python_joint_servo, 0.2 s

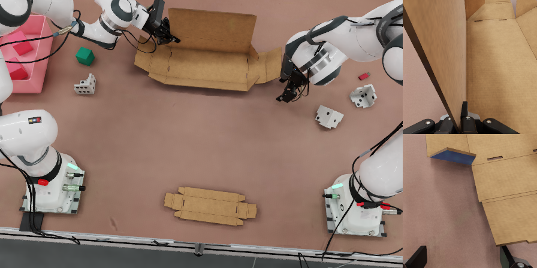R joints 23 18 7 -143 71 161 -118, 402 -279 22, 3 40 -92, 98 -17 -5, 89. L joints 19 56 -47 -106 -29 156 110, 597 151 51, -1 -77 -64, -100 5 -3, 4. Camera -302 3 1166, 39 1 -92, 7 -100 2
right.servo_j([0.395, 0.308, 0.121, -2.500, 1.246, 2.804, -2.061])
right.gripper.move(0.089)
left.servo_j([0.326, 0.976, -0.817, -1.849, -0.499, 2.723, 1.926])
left.gripper.move(0.004)

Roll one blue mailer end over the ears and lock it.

right.servo_j([0.450, 0.395, 0.143, -2.414, 1.258, 2.844, -1.997])
left.servo_j([0.326, 0.982, -0.811, -1.851, -0.502, 2.722, 1.921])
left.gripper.move(0.000)
